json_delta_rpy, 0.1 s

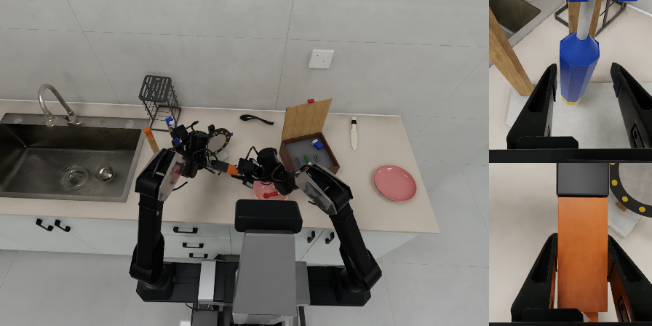R 369 75 122, 34 81 -47, 93 -24 27, 34. L 481 304 161, 75 55 -37, 59 -81 0, 43. Camera -172 47 1051, 53 0 -85, 2 -100 2

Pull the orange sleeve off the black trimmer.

{"right": {"position": {"x": 1.0, "y": -9.9, "z": 7.6}, "rotation": {"roll": 0.9, "pitch": -3.0, "yaw": 1.7}, "grip": 0.00}, "left": {"position": {"x": -8.4, "y": -6.1, "z": 3.8}, "rotation": {"roll": 0.1, "pitch": 0.1, "yaw": 0.1}, "grip": 0.43}}
